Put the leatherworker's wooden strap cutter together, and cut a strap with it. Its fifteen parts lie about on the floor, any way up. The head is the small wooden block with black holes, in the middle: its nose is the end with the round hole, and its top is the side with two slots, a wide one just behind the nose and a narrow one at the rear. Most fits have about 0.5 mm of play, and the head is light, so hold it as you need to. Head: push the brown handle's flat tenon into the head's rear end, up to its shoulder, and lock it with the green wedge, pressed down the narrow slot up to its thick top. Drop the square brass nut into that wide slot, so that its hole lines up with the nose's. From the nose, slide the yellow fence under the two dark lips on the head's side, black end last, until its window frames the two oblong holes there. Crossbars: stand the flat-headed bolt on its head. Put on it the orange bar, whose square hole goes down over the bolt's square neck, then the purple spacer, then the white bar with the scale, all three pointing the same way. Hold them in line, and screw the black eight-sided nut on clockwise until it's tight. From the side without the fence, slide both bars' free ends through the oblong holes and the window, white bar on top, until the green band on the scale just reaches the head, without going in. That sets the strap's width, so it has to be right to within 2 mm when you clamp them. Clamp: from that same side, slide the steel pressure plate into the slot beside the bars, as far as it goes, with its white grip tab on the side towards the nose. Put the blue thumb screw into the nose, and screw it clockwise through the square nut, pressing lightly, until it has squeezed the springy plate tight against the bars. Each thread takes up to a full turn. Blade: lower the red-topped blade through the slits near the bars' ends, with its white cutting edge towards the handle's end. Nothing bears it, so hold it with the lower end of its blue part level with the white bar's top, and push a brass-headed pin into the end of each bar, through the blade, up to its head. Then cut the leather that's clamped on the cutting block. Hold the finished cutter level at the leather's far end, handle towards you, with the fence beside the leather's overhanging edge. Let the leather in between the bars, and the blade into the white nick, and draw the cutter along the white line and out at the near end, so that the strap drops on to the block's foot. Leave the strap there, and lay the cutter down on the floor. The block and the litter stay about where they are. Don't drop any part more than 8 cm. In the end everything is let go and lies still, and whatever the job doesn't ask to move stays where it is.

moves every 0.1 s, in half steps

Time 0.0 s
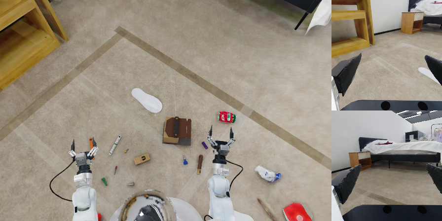C564 R582770362508481598600506493096e578782197 L403788347477512597597503522096e436779182

R498514488492502506500 L501510486493506504500
R499526477485506516500 L504520473485512507500
R496536464480508522500 L502526459479516512500e415440452
R492538460477510525500e508474459 L504528452476518515500e403428448
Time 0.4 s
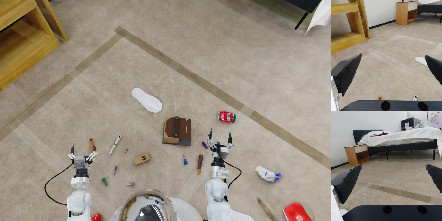C564 R582776357515494599598517486096e575780192 L403792341485522596599511513096e427772177

R489542457475510526500e519470463 L507532449475520516500
R483538459475506524500 L507530449473520515500
R488540458474508525500 L504530449473520515500
R492540457475510526500 L504526449475520514500
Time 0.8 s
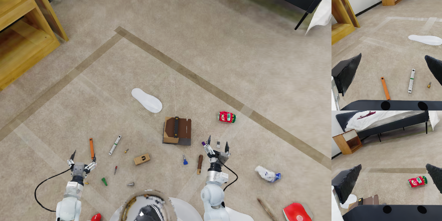C564 R580786348520517596592531475096e575776185 L405800330496540592598522495096e415759169

R492538457476510528500e514480480 L504530449475520514500
R495540457475510526500e527480485 L503530451475520516500
R488538461474506522500 L503530451475520516500
R490538461475508524500 L505530451475520514500
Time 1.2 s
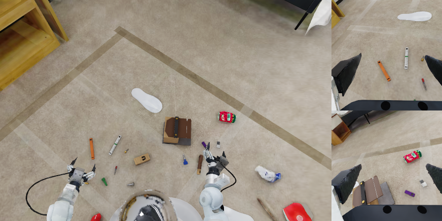C564 R579796339522539590582542462096e576773182 L406807319504556583593529476096e405747166

R495536460477510525500e505494493 L504530449475520514500
R496538459477512525500e517494499 L504530449473520515500
R496536461475510524500 L503530451473520515500
R496538461475508524500 L504530452476522515500
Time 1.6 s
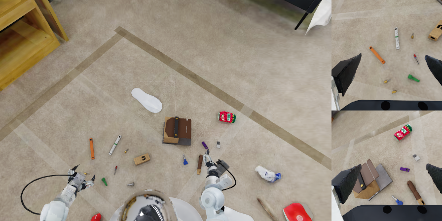C564 R577806330518559578570548447096e576773182 L406813307508572569585531457096e397737166

R499534462478510524500e509502508 L503526458479518512500
R500536463478512524500e525498511 L504522465482514510500
R502518480486506512500 L504512480490508506500
R503514485489504509500 L502504493
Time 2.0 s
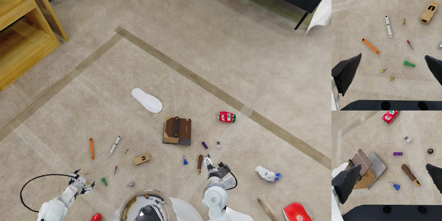C564 R576813324514572568560549437096e578773183 L406817301509579561579531448096e392731168

R499520480488504513500e521498509
R503518482488506513500e526496509
R505516485489504509500
R504512489492504506500 Le491488505
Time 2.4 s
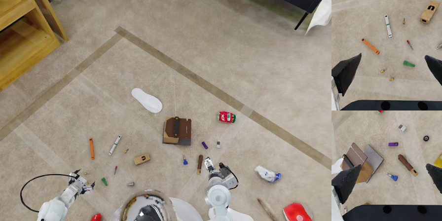C564 R575816320509578562553549431096e581773185 L406817301509579561579531448096e392731168

R502512490494504505500 Le490488503
R501512492494502505500e515498505
R501512489492502506500e521496506
R505510490493502504500
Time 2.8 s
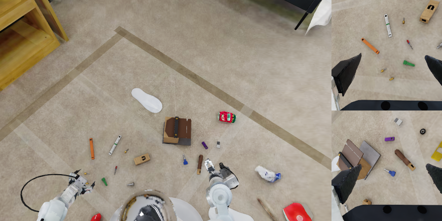C564 R575819317506582558550547428096e582773185 L407817301509579560579531447096e391730169

R505508493495502504500
R503504497
R504502499
hold
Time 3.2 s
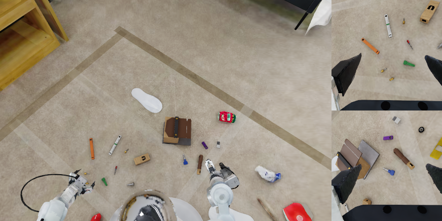C564 R575819317505582557549547427096e583773186 L406817301509579561579531447096e391730169

hold
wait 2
L516522500499510496460
L531544497498518491460
L535564491495520491460
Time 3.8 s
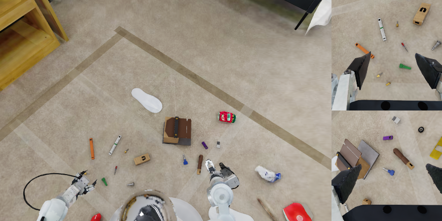C564 R575820317505582556549547427096e583773186 L411822302518579559575528440063e387730172

L538568492494522492462
L533560493494520492474
L533560493495520491485
L536564493495522491495
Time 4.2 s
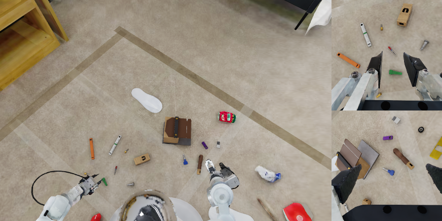C564 R575820317505582556549547427096e583773186 L420833301532578553566522428032e381733181

L532562491494520492500
L532560491494520492500
L536564493495522491500
L532562494495520491500
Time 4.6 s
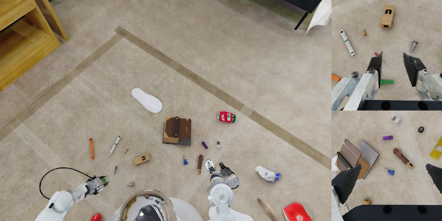C564 R575820317505582556549547427096e583773186 L428845300545577545556516418032e376738192

L530562493494520492500
L535564491494522492500
L532560494495520491500
L533562493495520491500
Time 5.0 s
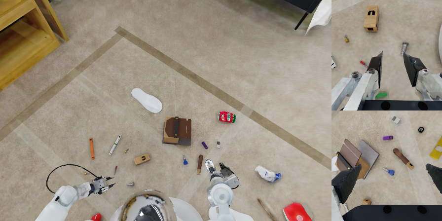C564 R575820317505582556549547427096e583773186 L436856299556575535543510410032e376748201

L536566493495520491500
L533560496496518493500
L530558495495518494500
L530554495495518494500
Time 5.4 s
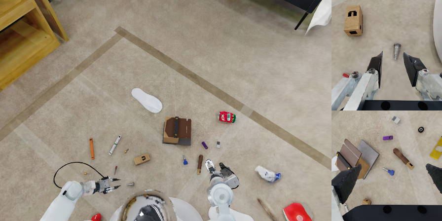C564 R575820317505582556549547427096e583773186 L444867298565572524529506405032e381759209

L527548498496514493500
L521540497496512495500
L510526497496506498500
L510518499497506497500
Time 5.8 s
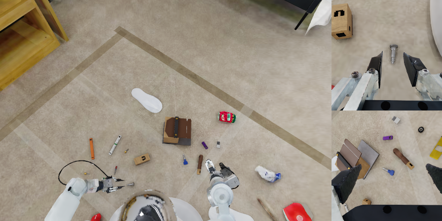C564 R575820317505582556549547427096e583773186 L448873298569570518522503403032e385766214

L512520498497506497500
L513520500499506498500
L510518497499506498500
L509516498499504498500
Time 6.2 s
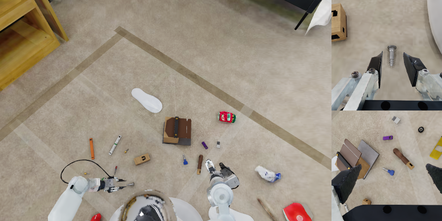C564 R575820317505582556549547427096e583773186 L450876298571569514518502402032e387769217

L509516498499504498500
L509516498497506497500
L507514499
L503508500
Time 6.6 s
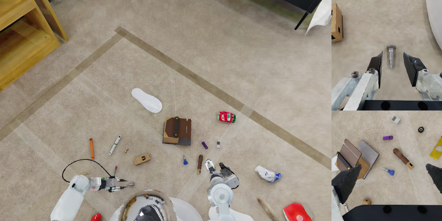C564 R575820317505582556549547427096e583773186 L451878298572568512515501401032e388771220

L503504497
hold
hold
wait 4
L507524502
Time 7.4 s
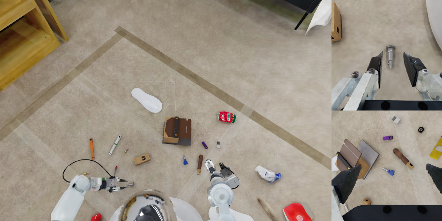C564 R575820317505582556549547427096e583773186 L452880297572569512515501401032e389772220

L514548504500500497500
L517550501
L510544499
L505528503
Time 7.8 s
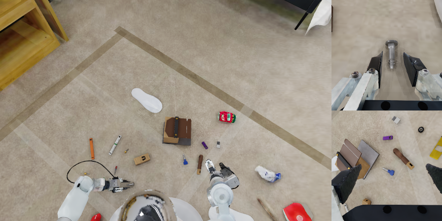C564 R575820317505582556549547427096e583773186 L455888298573568511515501401032e395777223

L505518503
L500508503500498500468
L498502501500498500468
L498500501500500500478
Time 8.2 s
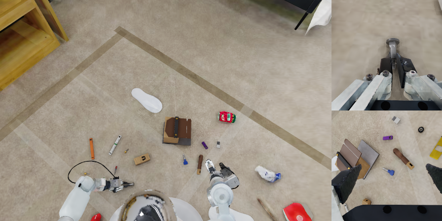C564 R575820317505582556549547427096e583773186 L455890298573568512515501401009e395778224

L500500500500500500491
L500500500500500500491
L500500500500500500491
L500472500
L501444502
L510422512506506510491
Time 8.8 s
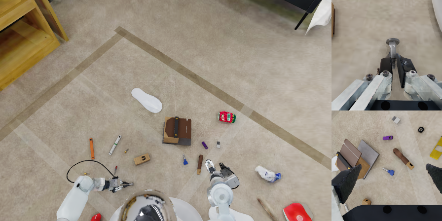C564 R575820317505582556549547427096e583773186 L455884298571569511516500401009e393775222

L524414522512512521491
L539422530518516524491
L541438533519518526491
L541456536520520527491
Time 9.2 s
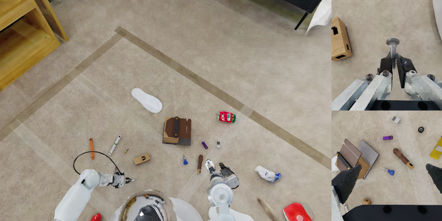C564 R575820317505582556549547427096e583773186 L459872304557581512504512401009e387770220

L538462544524520525491
L534470550524520522491
L531478549524520522491
L534480552527522519491
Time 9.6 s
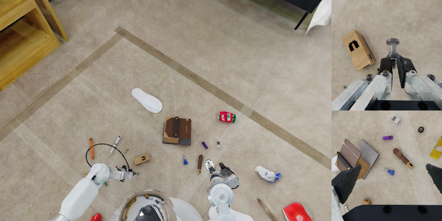C564 R575820317505582556549547427096e583773186 L463867315544588520486529405009e388772226

L534482552528522518491
L534486558527520516491
L535488560529522515491
L535488560529522515491
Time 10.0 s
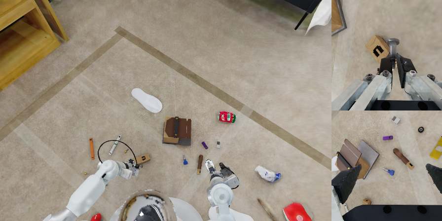C564 R575820317505582556549547427096e583773186 L469864328536587532467544416010e391775233

L534492555527522514491
L539492556529522512491
L537496555529522512491
L544498552528524508491
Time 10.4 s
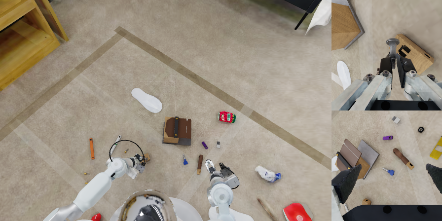C564 R575820317505582556549547427096e583773186 L477862341535582545451557434010e395777239

L543500550528524508491
L541500549528524511491
L544500549528524511491
L547500546528524508491
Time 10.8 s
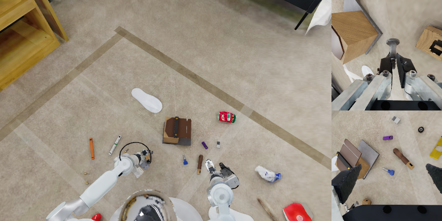C564 R575820317505582556549547427096e583773186 L486860352538574556437565458010e399779245

L546502539526524506491
L548504532526526506491
L550504528526528506491
L552506524525528505491
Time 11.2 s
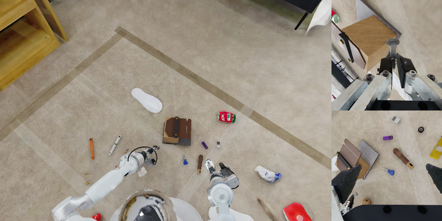C564 R575820317505582556549547427096e583773186 L497859360547563562428568485010e403780251

L553506523525526505491
L552506521524526506491
L554504520524528506491
L550502515525528505491
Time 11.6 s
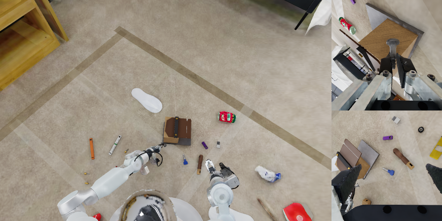C564 R575820317505582556549547427096e583773186 L510858364558553562426566513010e407781258

L549500508525528505491
L548498498524530506491
L547492494521530506491
L548490491521530506491
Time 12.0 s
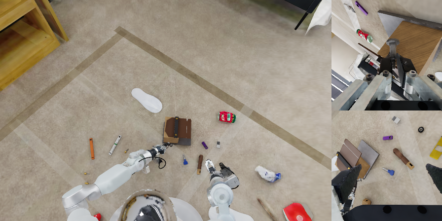C564 R575820317505582556549547427096e583773186 L521856363569545557429558540010e410780264

L548490488522532505491
L546490487521532503491
L545492488522530505491
L540494485521530506491
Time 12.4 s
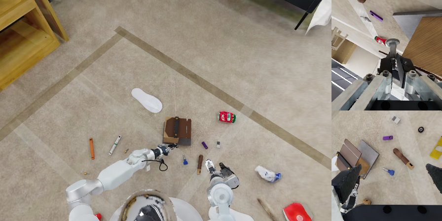C564 R575820317505582556549547427096e583773186 L532853359580539546440548564010e412778270

L537496476518532506491
L525498474518534506491
L521500469518534506491
L515504471516530507491
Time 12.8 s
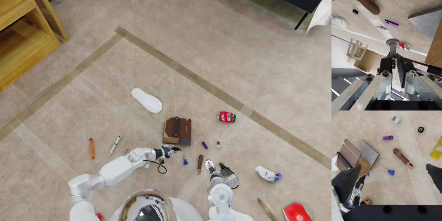C564 R575820317505582556549547427096e583773186 L539852352588537530456536582010e414775276

L514504473514524507491
L510502478510520505491
L505502488505512503491
L505500493504510502491
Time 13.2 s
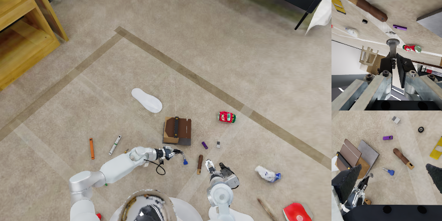C564 R575820317505582556549547427096e583773186 L541853347590538521466530589010e415774279

L507500489507512502491
L507500489507512502491
L505502488505512503491
L505502488505512503491
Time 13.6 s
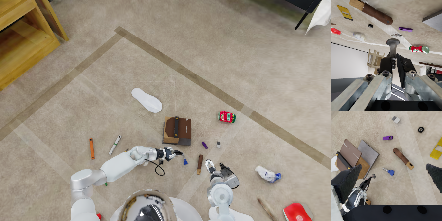C564 R575820317505582556549547427096e583773186 L542853344591539515474525593010e416773281

L506498492506510500491
L503500497
hold
hold
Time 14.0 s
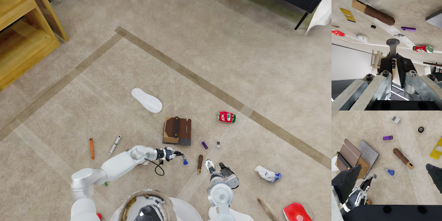C564 R575820317505582556549547427096e583773186 L543853343591539513477524594010e416772282

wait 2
L501504483507514505491
L501510467512530508491
L493520467513534510491
L480530470513532512491
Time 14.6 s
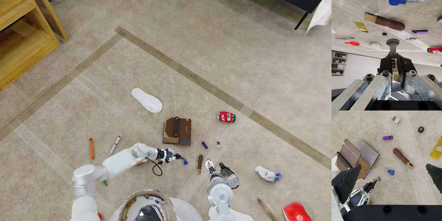C564 R575820317505582556549547427096e583773186 L543855337591542500493516598010e418770285

L468538469512534514491
L467536470512534514491
L465538474512532514491
L464540470512534514491
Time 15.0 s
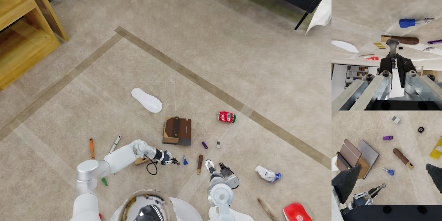C564 R575820317505582556549547427096e583773186 L536864328583553479520507598010e422767291

L464540470512534514491
L465536472512532514491
L480522486506518508491e516480525
L492526494503508503491e524488519
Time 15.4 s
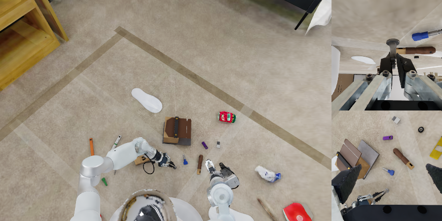C564 R575820317505582556549547427096e583773186 L531869322575559469536503593010e425764295

L490538495504506505491
L489538493501506504491
L492524496
L496520501
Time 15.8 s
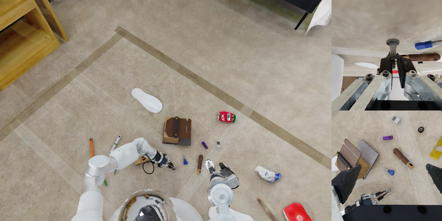C564 R575820317505582556549547427096e583773186 L530875322572561467540502591010e431765295

L497522500
L500522497
L497518497e515502503
L496512498e510496505
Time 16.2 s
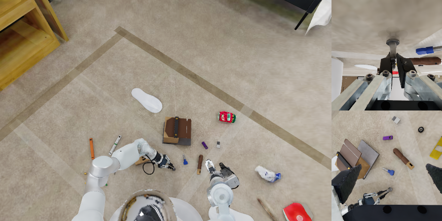C564 R575820317505582556549547427096e583773186 L530879321572561466540503591010e435766295

L496514501
L500514503
L500514500
L497510497
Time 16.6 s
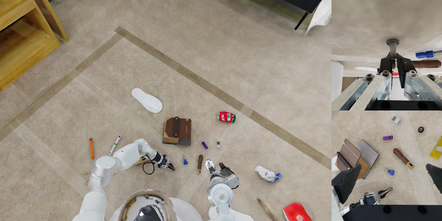C564 R575820317505582556549547427096e583773186 L530881322572561467541502591010e437767295

L499504498
L497504497
L497504497
L496504498
L496504498
L497504497
L499504498
L499504498
L496504498
L496504498
L497504497
L497504497
L499504498501500502540
L497504497501500502540
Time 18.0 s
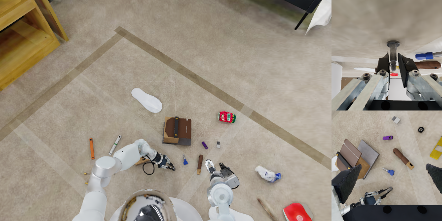C564 R575820317505582556549547427096e583773186 L530881322572561467540502592024e437767295

L499498498500500500534
L503494503500500500516
L505496503500500500505
L504496505
